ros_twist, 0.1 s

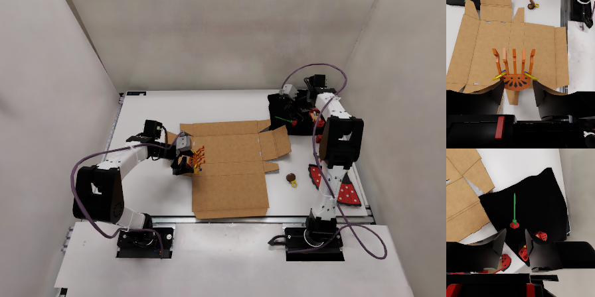R 527 -302 100, 48 38 -79, 84 -46 29, 43. L 267 140 124, 11 -87 -48, -99 -12 -1, 70. Camera -209 2 946, 54 2 -84, 1 -100 -2

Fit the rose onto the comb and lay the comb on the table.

right_twist: {linear: {x: 0.017, y: -0.012, z: -0.042}, angular: {x: 0.04, y: 0.03, z: -0.01}}
right_gripper: {position: 0.043}
left_twist: {linear: {x: 0.000, y: 0.000, z: 0.000}, angular: {x: 0.00, y: 0.00, z: 0.00}}
left_gripper: {position: 0.028}
